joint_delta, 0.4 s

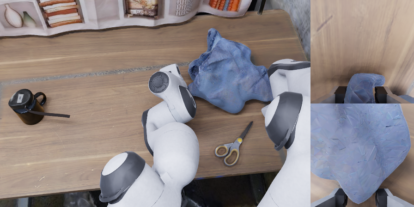R joints -33 38 3 -115 57 159 -62, 532 -562 33, 39 15 -91, 39 -92 1, 33. L joints -70 66 40 -83 -88 149 -34, 611 -216 35, 31 -40 -86, 95 15 28, 33. Camera 2 -31 1127, 47 -6 -88, -12 -99 0

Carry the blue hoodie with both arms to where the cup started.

R485486505476503483475544 L502505499516506493475545
